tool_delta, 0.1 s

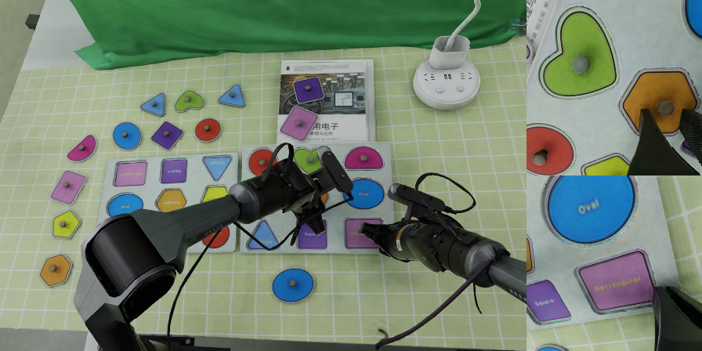R 138 815 220, -15 95 26, 91 24 -34, 5. L -11 798 305, 10 96 25, 44 18 -88, 30. Camera 837, -11 90 41, 99 12 0

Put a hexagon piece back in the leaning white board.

R495507506497498501499 L505499493500503500502
